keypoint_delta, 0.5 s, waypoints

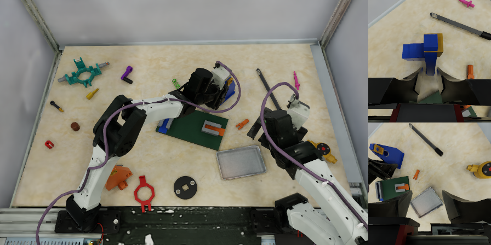R 234 827 412, 17 66 73, 87 25 -43, 86. L 98 908 619, 64 50 59, 68 0 -73, 40. Camera 953, -3 87 49, 100 4 0

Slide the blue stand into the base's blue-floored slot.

R500500500 L503502500505499498498500504
